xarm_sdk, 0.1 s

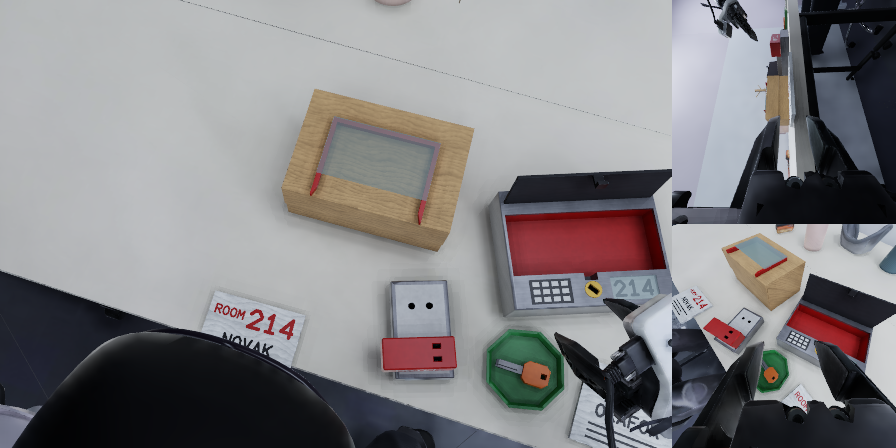R 248 -219 128, 49 62 -62, 78 -63 -1, 52. L 81 142 3, 69 -72 -1, 1 1 -100, 26. Camera 96 -36 669, 29 10 -95, 33 -94 0
right.set_servo_cartesian([248.3, -218.9, 128.4, -179.0, -51.7, 50.4])
right.set_gripper_position(537)
left.set_servo_cartesian([81.3, 141.9, 2.6, -90.3, 0.7, -136.4])
left.set_gripper_position(273)

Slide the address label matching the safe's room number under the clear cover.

right.set_servo_cartesian([248.4, -219.2, 128.4, -179.1, -51.6, 50.4])
right.set_gripper_position(544)
left.set_servo_cartesian([84.0, 137.4, 2.7, -89.8, 0.7, -136.4])
left.set_gripper_position(280)
